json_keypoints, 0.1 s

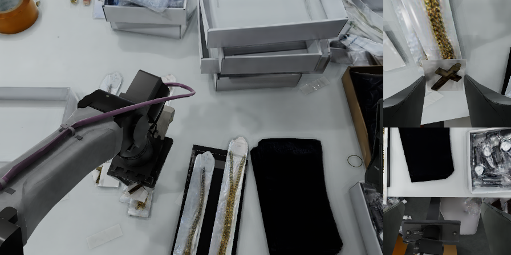R 274 -270 304, 45 1 -89, 3 -100 1, 87. L 326 103 51, 11 -5 -99, -26 -96 2, 44. Camera 108 -15 703, 47 3 -88, 7 -100 0
{"right": {"points": [220.4, -270.6, 411.2, 272.5, -216.2, 303.6, 275.5, -323.2, 304.1]}, "left": {"points": [312.8, 109.4, 170.1, 317.4, 72.5, 51.6, 334.3, 133.8, 50.3]}}

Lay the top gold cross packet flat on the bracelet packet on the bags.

{"right": {"points": [220.3, -270.6, 411.3, 272.6, -216.2, 303.7, 275.6, -323.2, 304.4]}, "left": {"points": [305.3, 69.0, 181.9, 318.2, 34.7, 64.2, 327.1, 90.7, 62.5]}}
